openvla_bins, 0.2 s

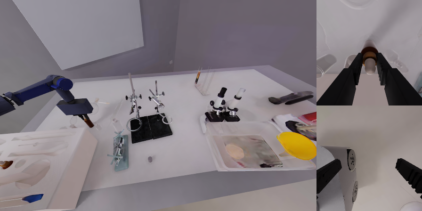R 436 723 616, 2 56 83, 100 -1 -1, 82. L -481 84 679, 1 71 70, 100 -8 6, 20. Base. Camera 623, -1 -71 -71

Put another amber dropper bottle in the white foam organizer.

128 128 128 128 128 128 255 127 124 124 128 128 128 21 128 128 128
